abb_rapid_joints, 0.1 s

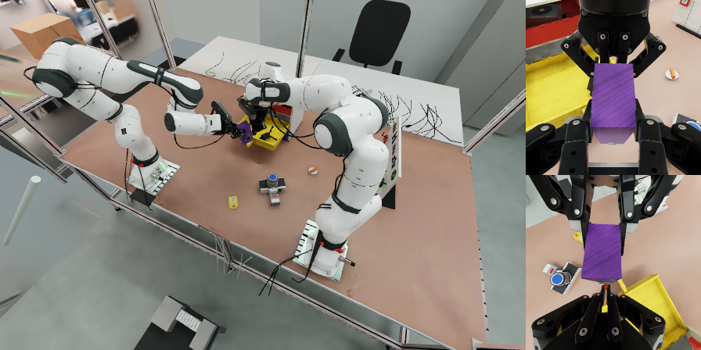R joints 51 8 4 -110 17 120 -103, 290 3 268, -21 18 -96, 52 86 5, 8. L joints -43 -25 -29 -149 75 154 -106, 225 38 332, 73 -42 -54, -51 -86 -3, 37. Camera -466 -403 1069, 53 25 -81, 43 -90 0
T_ROB_R: MoveAbsJ [51.1,8.4,4.3,-110.3,17.2,119.8,-102.7], vmax, fine, tool0;
T_ROB_R: g_MoveTo 7.8;
T_ROB_L: MoveAbsJ [-42.6,-24.8,-28.7,-149.3,75.2,154.0,-105.7], vmax, fine, tool0;
T_ROB_L: g_MoveTo 37.1;

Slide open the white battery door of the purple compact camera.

T_ROB_R: MoveAbsJ [51.2,7.3,4.4,-108.9,16.9,117.4,-101.7], vmax, fine, tool0;
T_ROB_R: g_MoveTo 0.0;
T_ROB_L: MoveAbsJ [-42.5,-24.8,-28.8,-149.3,75.2,154.0,-105.7], vmax, fine, tool0;
T_ROB_L: g_MoveTo 0.2;
